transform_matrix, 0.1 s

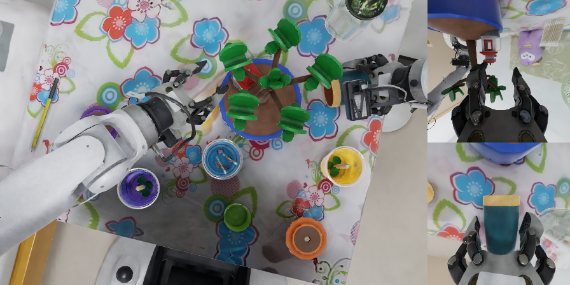R 508 -177 27, -6 54 -84, 89 40 20, 90. L 437 95 132, 72 -58 -38, 62 78 -1, 49. Camera 281 65 849, 6 0 -100, 24 -97 2
right matrix: -0.443 0.895 -0.057 0.508 0.738 0.400 0.543 -0.177 0.509 0.199 -0.838 0.027; gripper: 0.090
left matrix: -0.302 0.623 0.721 0.437 0.225 0.782 -0.582 0.095 -0.926 -0.013 -0.376 0.132; gripper: 0.049

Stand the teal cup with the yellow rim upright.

right matrix: -0.443 0.895 -0.057 0.508 0.738 0.400 0.543 -0.175 0.508 0.198 -0.838 0.024; gripper: 0.082
left matrix: -0.301 0.623 0.722 0.437 0.225 0.782 -0.581 0.094 -0.927 -0.012 -0.376 0.133
